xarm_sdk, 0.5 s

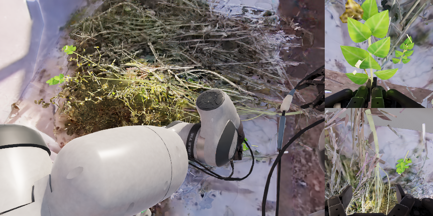R 509 -355 237, -7 56 -82, -99 -13 0, 78. L 290 -164 185, -2 -40 -92, 99 13 -8, 5. Camera 65 -4 915, 42 19 -89, 22 -97 -11
right.set_servo_cartesian([509.3, -355.4, 236.8, -179.8, 34.6, -82.7])
right.set_gripper_position(740)
left.set_servo_cartesian([289.6, -163.9, 185.2, -174.8, 23.1, 99.6])
left.set_gripper_position(49)

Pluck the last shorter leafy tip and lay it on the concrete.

right.set_servo_cartesian([508.2, -358.4, 250.7, -180.0, 34.5, -83.0])
right.set_gripper_position(848)
left.set_servo_cartesian([275.5, -227.9, 75.6, -174.8, 23.4, 99.9])
left.set_gripper_position(48)
